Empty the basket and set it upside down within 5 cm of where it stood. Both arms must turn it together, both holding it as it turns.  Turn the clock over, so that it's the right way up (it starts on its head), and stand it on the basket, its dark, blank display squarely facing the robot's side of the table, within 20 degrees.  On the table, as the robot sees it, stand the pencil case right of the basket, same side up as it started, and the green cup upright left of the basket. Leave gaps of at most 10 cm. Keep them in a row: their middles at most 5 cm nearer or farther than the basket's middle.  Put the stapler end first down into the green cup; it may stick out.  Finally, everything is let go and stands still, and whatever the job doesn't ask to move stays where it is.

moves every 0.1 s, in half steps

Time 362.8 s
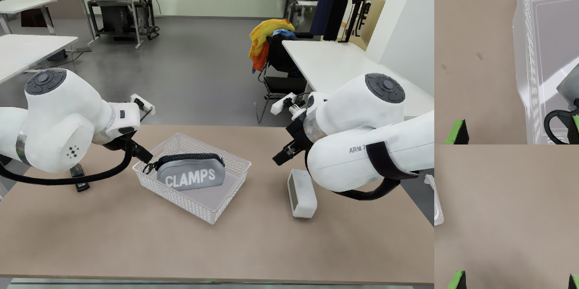C538 R552617385479584550575482563083e604508263 L446622385517588545584511447083e400509265

R477480498497490496500 L504486510489502494460
R457462495494482491500 L505474517478504488460
R424438494487472486500 L509454531466508479460
R414434492485464482500 L510450537460508476465
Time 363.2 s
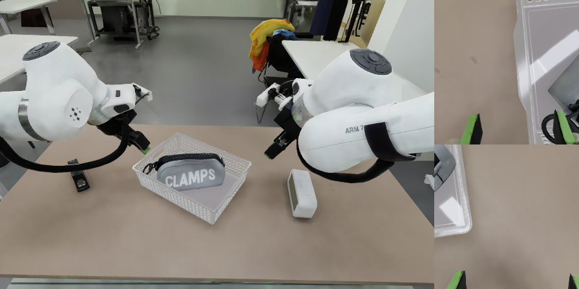C538 R541609383478588542562480576083e604508263 L447616388527592529583493444057e398509269

R399448493483460481500 L514458536455510475474
R398464495483460481500 L514464536458510477483
R398484497485458480500 L515478530458508477492
R398490497485458480500 L513484526457508475500
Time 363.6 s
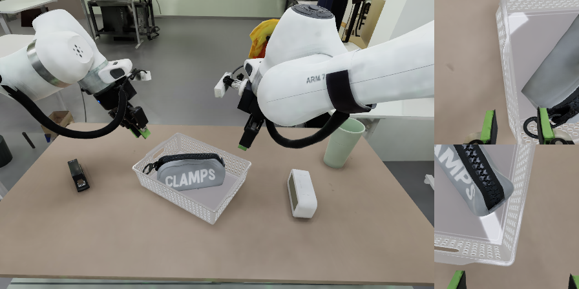C538 R520602381481595525533482593083e598508273 L450610394544590498576462447035e403511284

R400498495485460480500 L512494524457508475500
R398500495484460478500 L510502523459508474500
R398500495484458478500 L511508516464508478500
R398498497484458478500 L509508515468508481500
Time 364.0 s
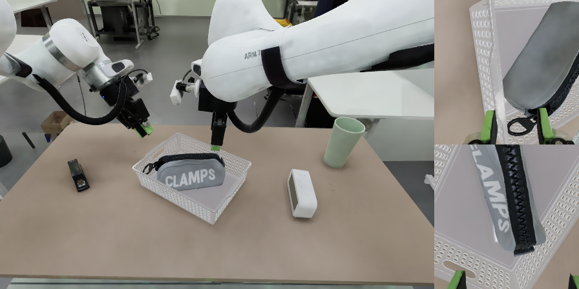C538 R499603379490599509500491600083e586513287 L451612397557577471565436459035e410519303

R411496499485466482500 L506504511480506487500
R423496499487470484500 L505500507486504490500
R449496498492478489500 L504498501493500495500
R463494498495486493500 L500496502
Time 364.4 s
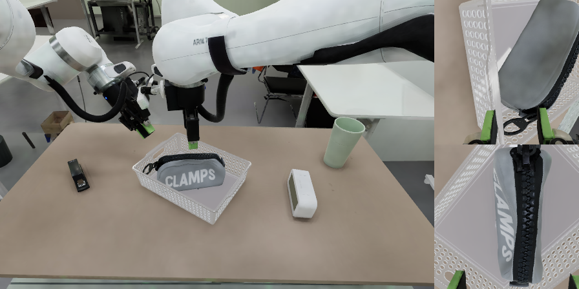C538 R485603378499600500480500598083e575521299 L452612398560571463560429464035e411524311

R486496500497494496500 L501498504
R496498503
hold
hold
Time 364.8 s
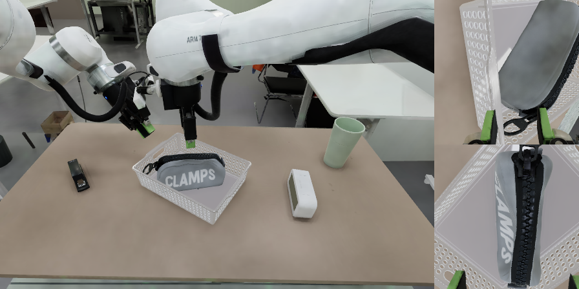C538 R484603379500600499479501598083e573523301 L452612398560571463561429464035e411524311

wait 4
R500516498 L502516498
R500532498 L505534495
R498556500 L511556492
R496566501 L515564491
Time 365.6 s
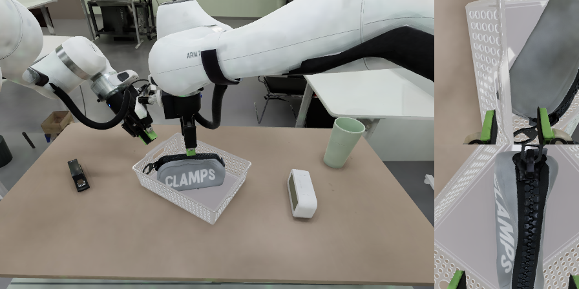C538 R484609378500600499478501598083e573523301 L453618397560570462560429464035e412525312

R498570500 L518550489
R500566500 L520536488
R500556502 L514518489
R498550502 L509512492
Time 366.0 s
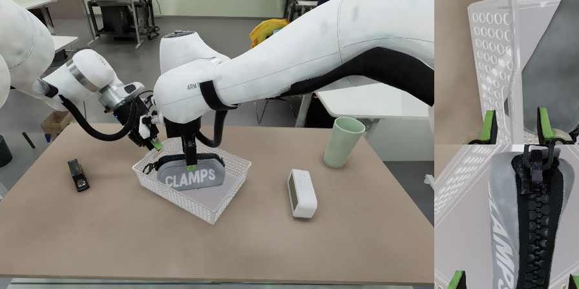C538 R483624378500600499478501598083e571525303 L457627395560570462561429464035e414526313

R498534502502498500500 L503506495
R498524500
R500508500
hold
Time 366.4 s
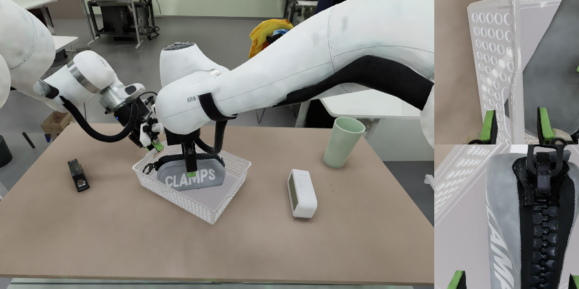C538 R483628378501600500478500597083e571526304 L457627395560570463560429464035e414526313

hold
hold
hold
hold
hold
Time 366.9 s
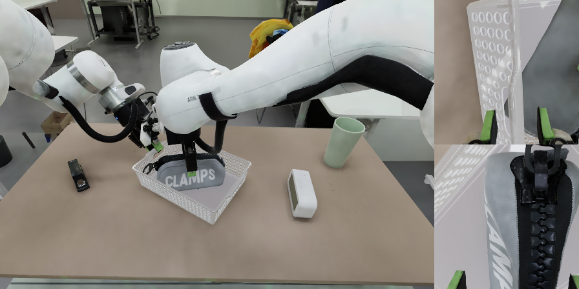C538 R483628378501600500478500597083e571526304 L457627395560570463560429464035e414526313

R500500500498500500460 L500500500500500500464
R500500500498500500460 L500500500500500500464
R500500500500500500460 L500500500500500500467
R498500500500500500460 L500500500500500500476
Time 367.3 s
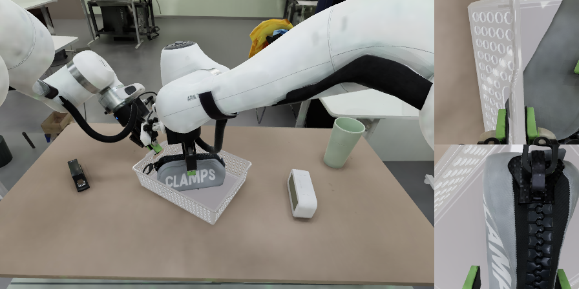C538 R483628378500600500478500597058e571526304 L457627395560571463561429464014e414526313

R500502500500500500460 L500500500500500500485
R500502500500500500460 L500500500500500500485
R500470500500500500460 L500500500500500500485
R500436500500500500460
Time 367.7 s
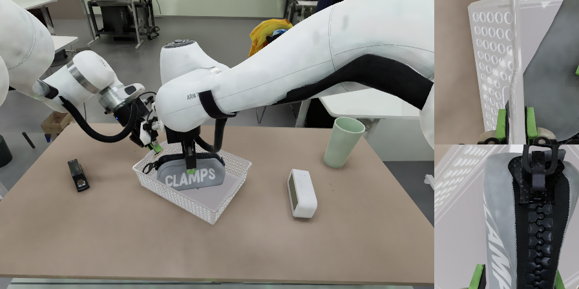C538 R483627378500600500478500597053e571526304 L457627395560571463561429464014e414526313

R500388498
R501368496
R502366498
R500372500
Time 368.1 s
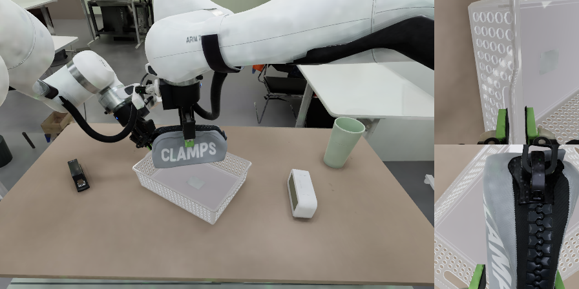C538 R483599378500600500478500597053e574522300 L457627395560571463561429464014e414526313

R512386498498514500490
R526396496498526500490
R546444494500540500490 L493476495500498500490
R554482493500550500490 L488452490500494500490
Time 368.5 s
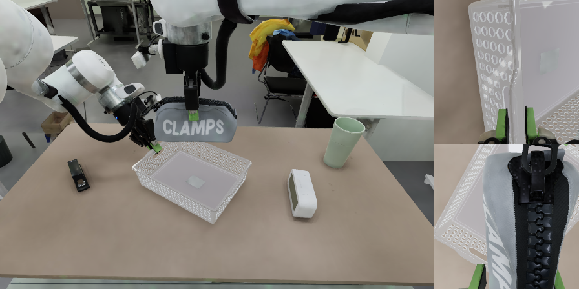C538 R490582378501600500501500600053e577519297 L457625395561570464561429464014e413524310

R557508490500552500490 L458450467500480502490
R555502491500552502490 L430470447501468504490
R557494488500554502490 L418494435503462504490
R559498490500554500490 L425492438502464502487
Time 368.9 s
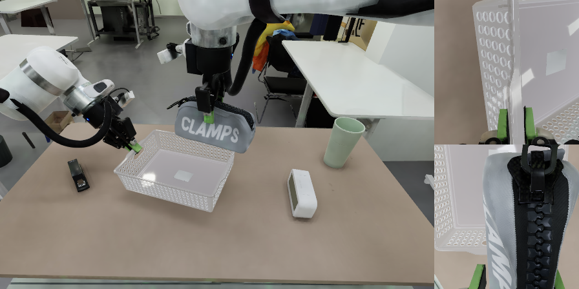C538 R502582376500600499541500591053e584514290 L443619385566572479569430479012e403514293

R557502490500552500490 L430482443501464504487
R555500491502552502490 L426478444501464504487
R555498491502554502490 L441446451502472502490
R557498490500554500490 L458416465500480502490
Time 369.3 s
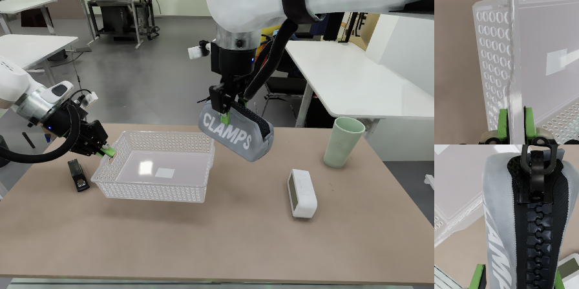C538 R514582375500600500573500568053e590511283 L430611374569573495572431495012e393510271

R555500491500552500490 L477394484498490502490
R556498493500552502490 L488394490498494502490
R555498489502552502490 L493410493
R557498490500554502490 L491420495500496502490
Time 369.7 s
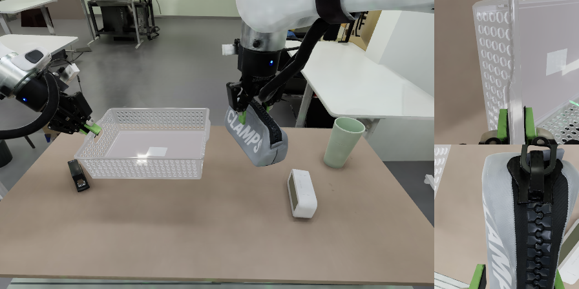C538 R526582373500600500594500534053e596509277 L428591372568573499573432498012e388510258

R555508491500554500490 L493444495
R556514493500552500490 L495460497
R536564494502534500490 L498484498
R517608495502516502490 L496492501
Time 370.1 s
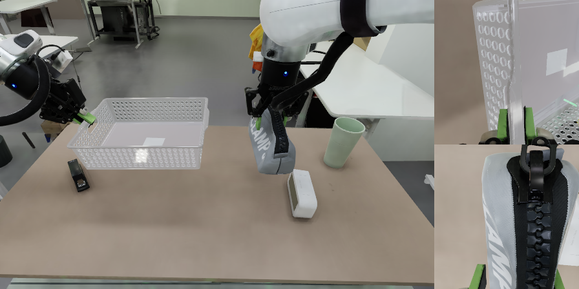C538 R535590372501600499600499504053e599508273 L427585372568573499573432498012e388510255

R502640498 L496496501
R498632502
R498620502
R498622500
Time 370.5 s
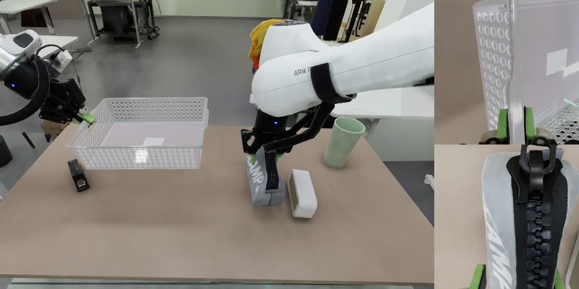C538 R535619372500600499600500502052e596509278 L427585372568573499573432499012e388510255

R498584500
R498544502
R500506502
R502506502
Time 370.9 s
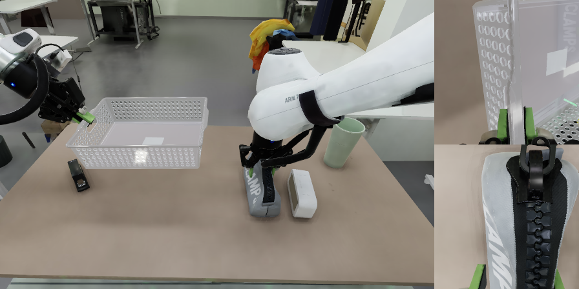C538 R535628372500600500600500502052e594510282 L427584372568573499573432499012e388510255

R500506502
R500504502
hold
hold
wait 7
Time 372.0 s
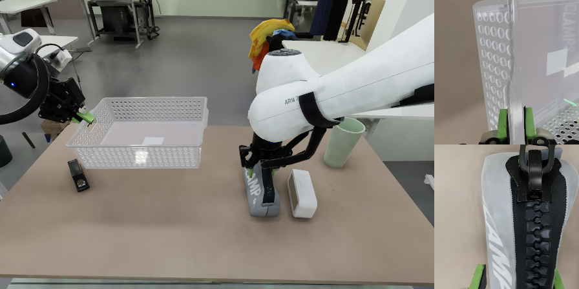C538 R535628372500600500600500502052e594510283 L427584372568573499573432499012e388510255

R500500500500500500517
R500500500500500500518
R500468500500500500518
R500434500500500500512
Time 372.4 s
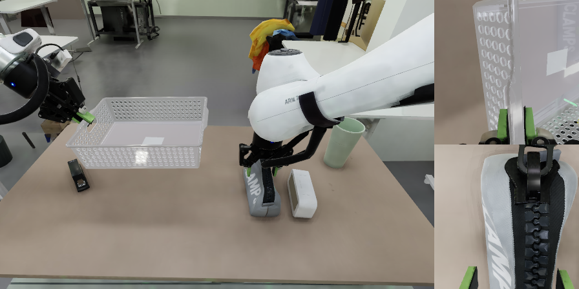C538 R535626372500600501600500502068e595510281 L427584372568573499573432499012e388510255

R489388496498500512500
R483376493498500525500
R471402495497500543500
R466432493498500551500
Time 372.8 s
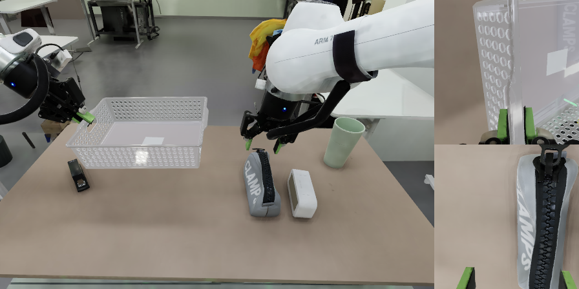C538 R531605372479598500598521501070e601508272 L427584372568573499573432499012e388510255

R461450494499500557500
R460446492499500555500
R458442491499498557500
R458448493499498557500
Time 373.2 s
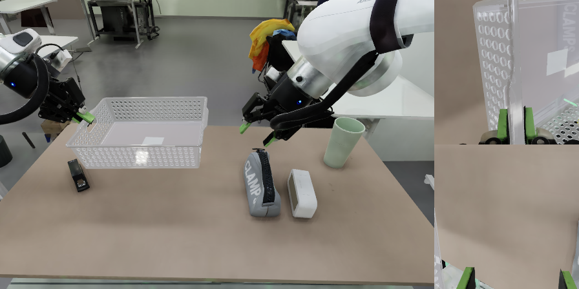C538 R523595372443582500582557501070e606508267 L427584372568573499573432499012e388510255

R461460494499500557500
R461464494499500557500
R463468494501500557500
R464472494501500557500
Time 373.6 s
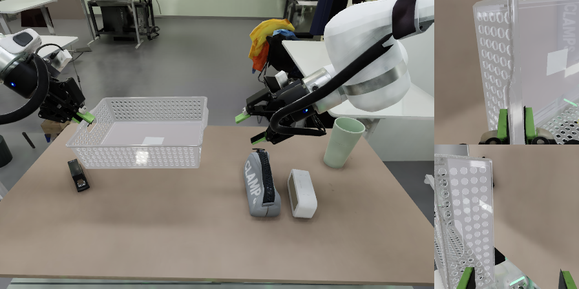C538 R517589371416554501554584499070e609508269 L427584372568573499573432499012e388510255

R465472496501500557500
R463472498502498559500
R464470500502500559500
R464470500502500559500
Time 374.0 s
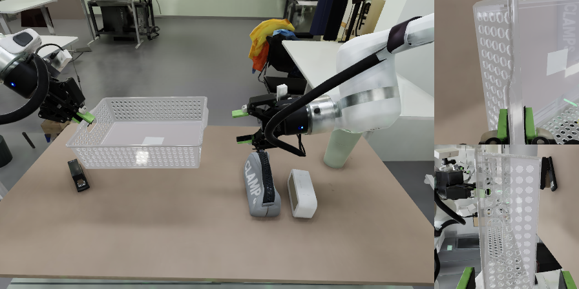C538 R510585371401517501517599499070e606508276 L427584372568573499573432499012e388510255

R447476499503500542500
R431480501503500528500
R431480501502500512500
R450480502501500506500
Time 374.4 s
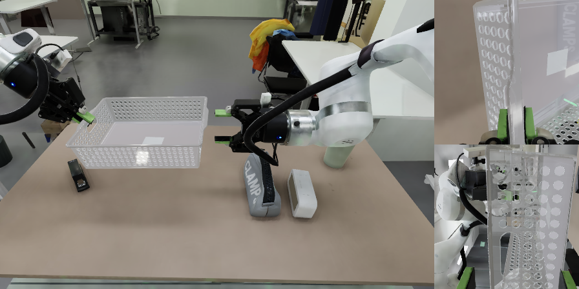C538 R499584370400501501501600499070e599510283 L427584372568573499573432499012e388510255

R474484504
R478484502
R484486501
R492486501
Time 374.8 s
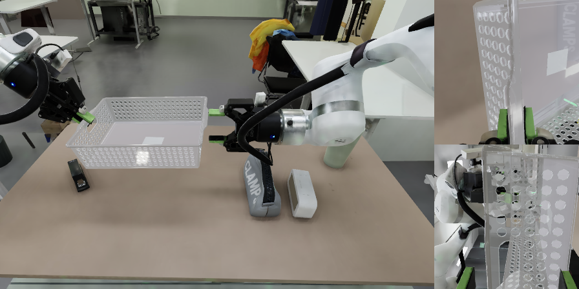C538 R495584371400502501502600499070e598510283 L427584372568573499573432499012e388510255

R498484502
R498484500
R498484500
R498490500
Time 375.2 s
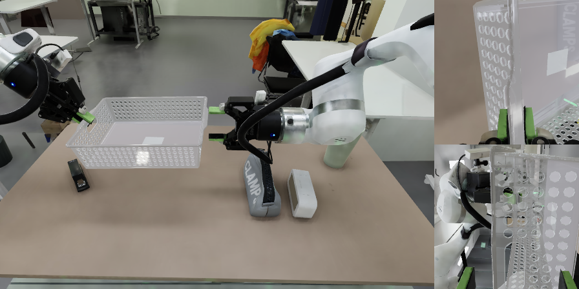C538 R495583371400501501501600499070e598510283 L427584372568573499573432499012e388510255

R498496500
hold
hold
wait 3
R500500500502500500460
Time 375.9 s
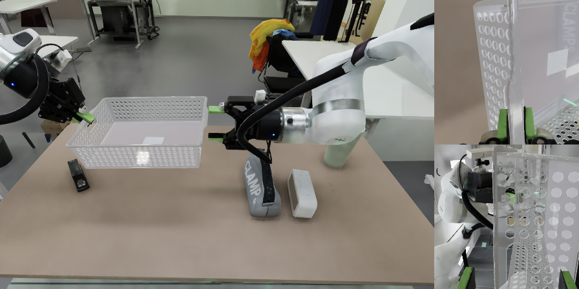C538 R495582371400500501500600500068e598510283 L427584372568573499573432499012e388510255

R502498500502500500460
R502500500500500500460
R500500498500500500460
R500500498500500500460
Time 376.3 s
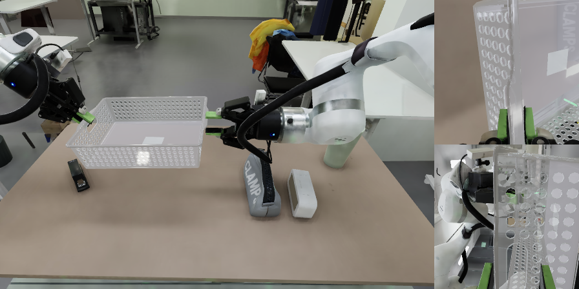C538 R495582371400500501500600500035e598510283 L427584372568573499573432499012e388510255

R500500498500500500460
R500500500500500500469
R500502500500500500478 L504498499
R500502500500500500487 L504498499
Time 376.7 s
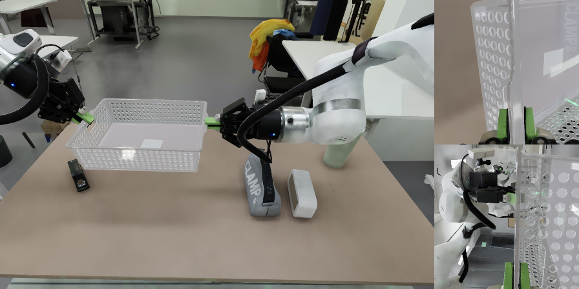C538 R495582371400500501500600500004e598510283 L426585372568574499574432499013e388510255

L504498499
R500502500492498499500 L504498499491498495490
R502502502484498501500 L506498497485498492490
R502500502478498500496 L506496499477498484490
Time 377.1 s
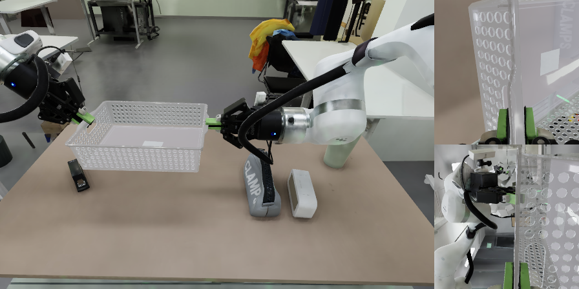C538 R495583371400500501500600492004e598510283 L427584371571571495571430505013e388510258

R505500503476498500496 L506496501474496480490
R505498503467496499496 L508496499465492473490
R507498505462496500496 L508496499461490470490
R509498507451494500496 L510496498450486466490
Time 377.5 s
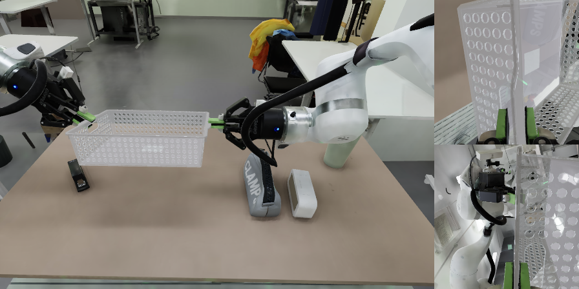C538 R497583372400500499500594465004e598510284 L428584370584552483555422530014e390510270

R509498507443494497496 L510498496443482465490
R511498506435492497496 L512498496433476465490
R513496506426492496496 L513496496425470466490
R515498508416492496496 L515498495416466471490
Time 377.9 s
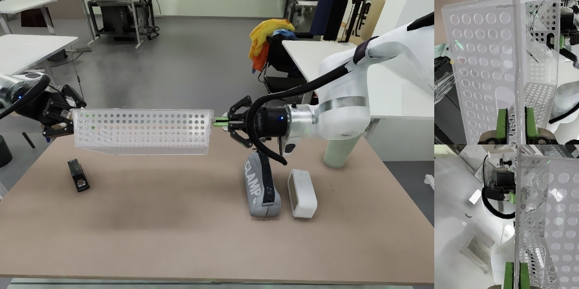C538 R500583373400500495504563423004e597511287 L431583369596519482526440575013e392511281

R516496510410492495496 L517500493411462474490
R516494510406492494496 L519500491405462479488
R516492510403490492496 L520504487402464484494
R518492511401490490496 L524504488401470490494
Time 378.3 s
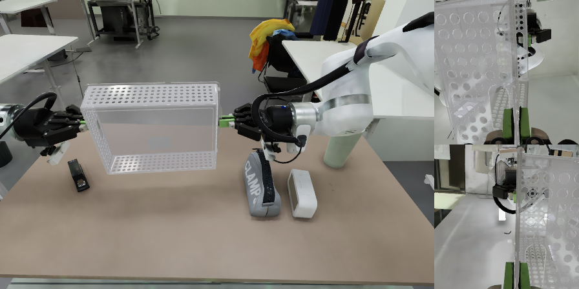C538 R504583375401501489511496401004e596512290 L434582368600499503497504600005e390510275

R518492513401490490496 L522502488399472493495
R518492513405492488496 L522504488404482494495
R516492511409492487496 L522506488405488492496
R516492510416492486496 L521508492415492490496
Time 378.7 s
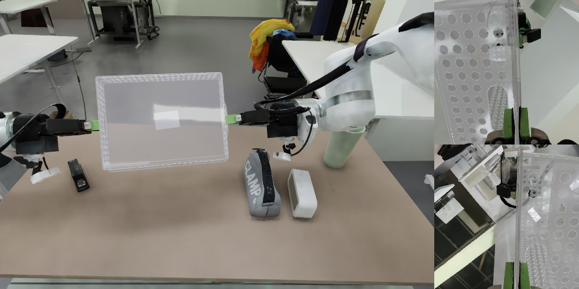C538 R507583377401500484512431429004e595513293 L438581366599499517489569572004e388510261

R514494510423492487496 L519510491421494489496
R512494508433494489496 L516508489431494489496
R510492509439494490496 L514506489438496490496
R510492509450496490496 L514506489448498492496
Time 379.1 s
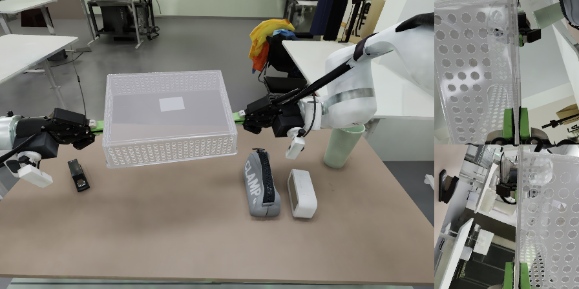C538 R510583378402500480507406466004e595514296 L441582365598499521494594534004e388510256

R508492509458496491496 L512506490458498493496
R507494507468496493496 L511508490467498495496
R505496505473498494496 L511508490471500497496
R505496505477498496496 L509506492475500496496
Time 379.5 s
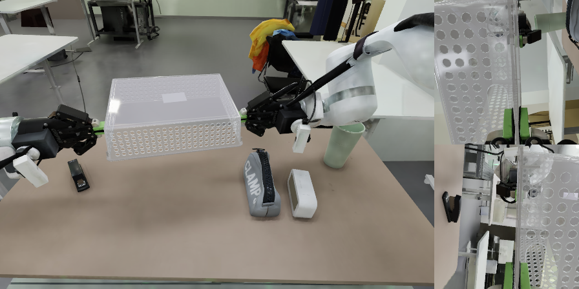C538 R511583379403500478502400494004e595515297 L443582365597499523499600506004e388511253

R503494506483498495496 L507508493481500497496
R503494506491498497496 L507508491490500500496
R501496504 L505506493
L503508493
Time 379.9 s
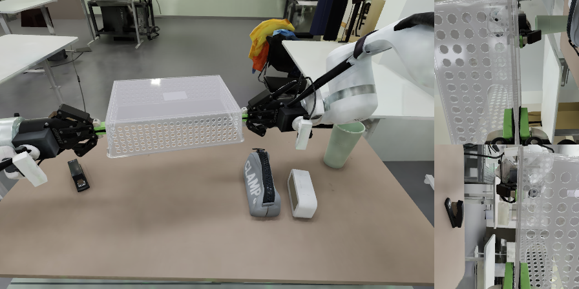C538 R512583379403500477500400500004e595515298 L443582364597499524501600500004e388511252

R498496502 L501508494
R498496502 L501508494
R498496502 L501508494
L503508493
L501506496
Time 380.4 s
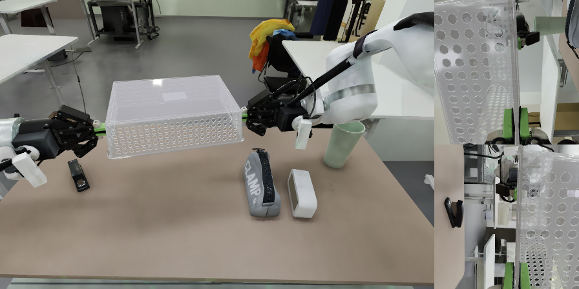C538 R511583380403500477500400500004e595515298 L443582364597500524500600500004e388511252

L502504498
hold
hold
hold
R500500500500500500532
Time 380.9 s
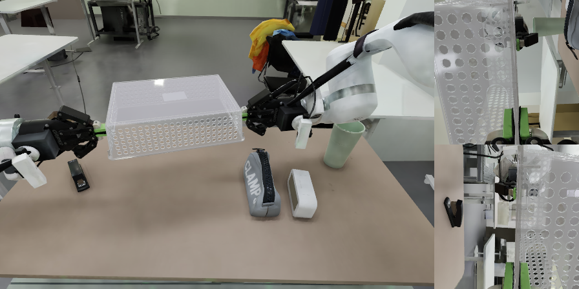C538 R511582380403500477500400500005e595515298 L444582364597500523500600500004e388511252

R500500500500500500532
R517500503500500500530
R533502505500500500521 L496496503
R556502509500500500513 L498526502500500502496
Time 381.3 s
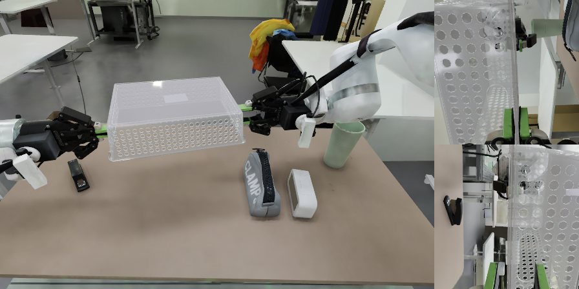C538 R515582381403499477501400500033e595515298 L444583363597501523499600499004e388511253

R565504511 L500556502499500506496
R561504510 L504596501498500512496
R550504510 L506610501496500515496
R533504505 L506612501497500517496
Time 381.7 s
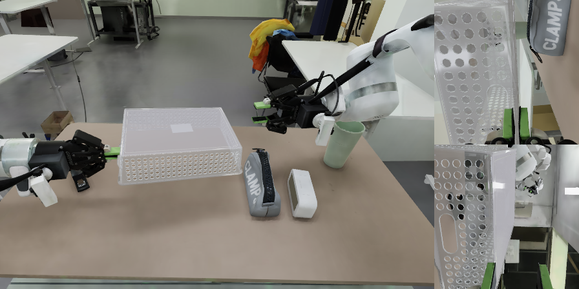C538 R526582384403499478501400500036e598515300 L445603363597511522489599497004e390509265

R525504504 L506608501497500517496
R514504500 L503594504495498521496
R508504499 L501584504494498527496
R504504497 L501570504495500529496
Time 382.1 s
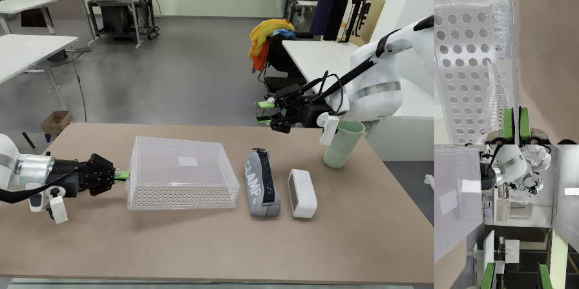C538 R528582384403499477501400500036e598516300 L445623363593529522472596493004e394510275

R504504497 L502564502493500530496
R504504497 L498564500493500532495
R504502499 L498562500492500536495
R502502500 L500546498492500528494
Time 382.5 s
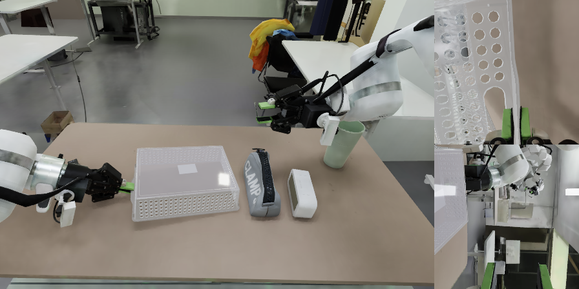C538 R528582384403500477500400500036e598516300 L445635363585549520452587488006e396510276

L500534498495500521494
L498522498496500513494
L496518499498500511494
L498510498499500506494
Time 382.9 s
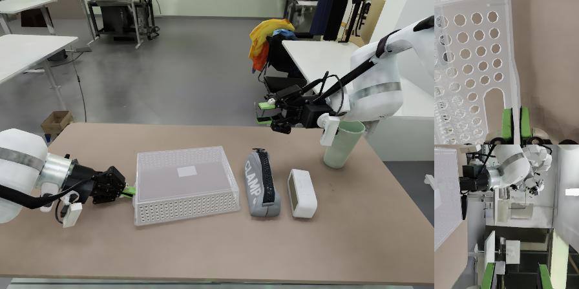C538 R528582384403500477500400500036e598516301 L445639363580556519445583487006e397510276

L498506500
L498504498
L498504498
L498504498
L498504498
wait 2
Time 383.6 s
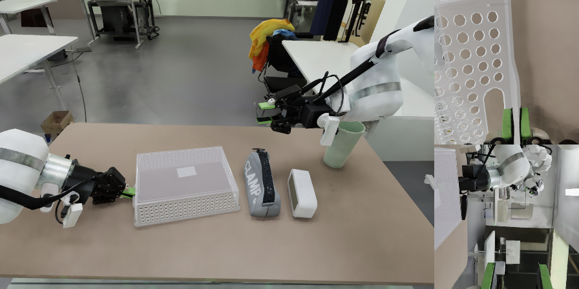C538 R528583384403500477500400500036e598516300 L445639363580557519444582487006e397510277

hold
hold
R512498500515498495509 L500500500500500500514
R522496500529494491509 L500500500500500500506
R537492502544492486506 L492498499500500500506
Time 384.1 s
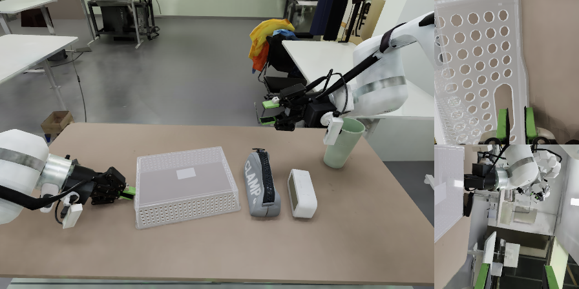C538 R532582384403507475496401484045e599515299 L445640363579558519444582487012e397510276

R543492503554490485500 L485496496
R545496503558490484500 L464482492
R545492503558490484500 L451466486
R500500500500500500500 L500500500500500500500
